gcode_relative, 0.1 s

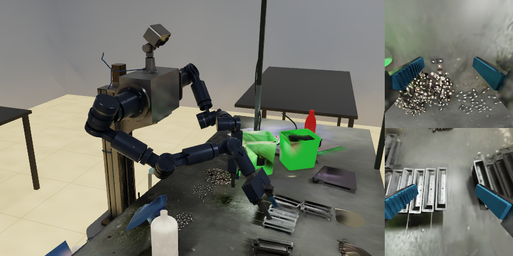R 732 -228 96, 57 -3 -82, -6 -100 0, 92. L 492 66 33, 1 0 -100, 6 -100 0, 80. Base. Camera 935 -1523 911, -37 86 -34, 92 39 0

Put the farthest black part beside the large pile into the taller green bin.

T2 G91 G1 X0.8 Y0.4 Z-1.0 A0.1 B0.1 C0.1 S79.1
